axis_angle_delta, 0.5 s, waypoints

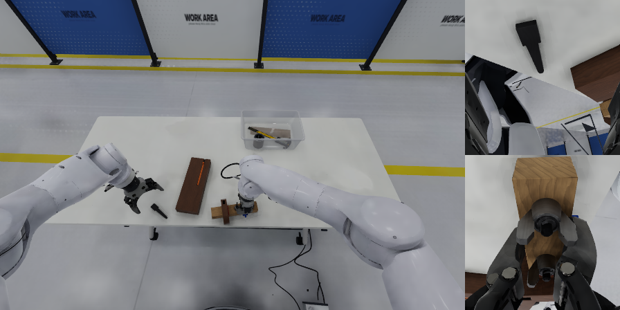R 438 -18 48, -3 8 -100, -99 -17 2, 37. L 452 346 66, -12 -28 -95, 72 -68 11, 111. Camera 174 14 808, 56 2 -83, 3 -100 -1

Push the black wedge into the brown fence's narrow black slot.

right position: 0.0 0.0 0.0; rotation: -0.53 -0.82 0.22 0.1; gripper: 0.0
left position: 0.7 1.3 -0.3; rotation: 0.55 0.46 0.70 8.4; gripper: 11.2
